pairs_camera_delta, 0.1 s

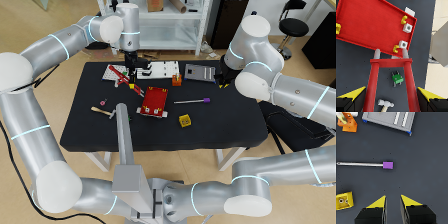R 281 -137 945, -4 40 92, 98 -14 10, 17. L -199 -154 1009, -5 84 54, 12 54 -83, 64. Camera 965, 2 -55 -84

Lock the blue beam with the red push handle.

R: position x=+0 y=+0 z=+0 rotation rx=+0.0 ry=+0.0 rz=+0.1 grip=-1 | L: position x=+22 y=+12 z=-9 rotation rx=-1.3 ry=-8.2 rz=-2.4 grip=-41
